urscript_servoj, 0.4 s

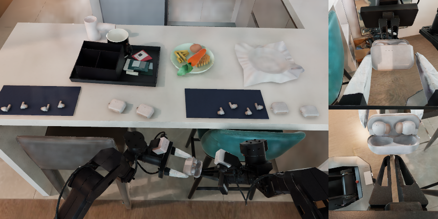R joints 14 119 -48 -19 52 -42, 339 -110 -8, 18 86 -48, 98 -22 -3, 9. L joints -30 153 -73 -83 -73 -7, 354 -55 10, -22 -97 -2, -97 22 0, 60. Camera 5 15 751, 61 2 -79, 6 -100 2
servoj([0.2482, 2.0781, -0.8350, -0.3279, 0.9149, -0.7266]) # right
rq_move(233) # right
servoj([-0.5173, 2.6765, -1.2811, -1.4483, -1.2662, -0.1171]) # left
rq_move(105) # left

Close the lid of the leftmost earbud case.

servoj([0.2412, 2.0405, -0.8703, -0.2600, 0.9157, -0.7318]) # right
rq_move(206) # left
